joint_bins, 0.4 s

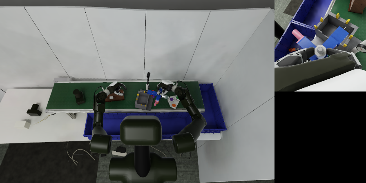R joints -33 -39 21 -4 -18 19 48, 459 -148 188, -27 57 -77, 93 37 -5, 22, tips -5 126 170, -7 167 176, -15 118 112, -34 121 109, -54 124 107. L joints -26 19 4 1 25 14 -55, 469 134 195, -22 -82 -53, 97 -26 -1, 40, tips 6 123 169, 8 183 172, 20 125 109, 38 127 108, 58 129 106. Camera -161 9 1270, 51 2 -86, -1 -100 -2

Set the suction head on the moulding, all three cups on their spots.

119 153 135 127 107 136 136 0 128 128 128 128 128 128 128 128 128 128 128 128 128 128 128 128 128 128 128 128 128 128 116 128 128 128 128 128 128 128 128 128 128 128 128 128 128 128
